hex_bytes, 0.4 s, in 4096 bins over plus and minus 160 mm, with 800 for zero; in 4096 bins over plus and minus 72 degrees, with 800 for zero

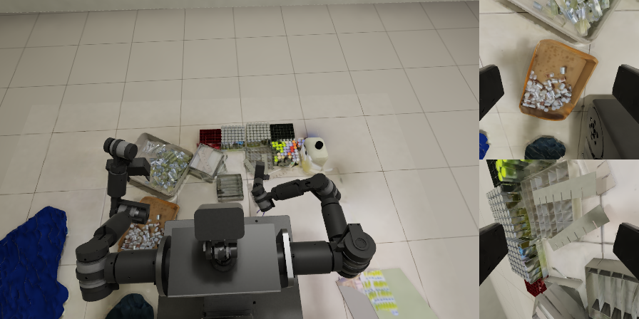R 108 1327 606, 9 77 64, -10 64 -76, 84. L -465 1157 497, 1 100 0, 100 -1 5, 86. Camera 1480, 0 89 46, 100 0 0

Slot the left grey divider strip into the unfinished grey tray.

7DF8B98B87E07D47D137A800800800800800800000
